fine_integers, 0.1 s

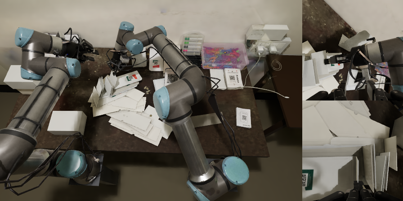R 560 259 120, -35 34 -87, -35 81 46, 2. L 503 311 347, 34 -62 -71, 30 -64 71, 41. Camera -107 -8 1055, 46 3 -89, 4 -100 -1
56000,25901,12003,6343,-27237,-6128,201,50281,31136,34660,23099,5410,2666,4089

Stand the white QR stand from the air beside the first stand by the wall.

57186,24987,13946,5441,-27324,-6291,37,50277,31123,34646,23100,5413,2662,4070
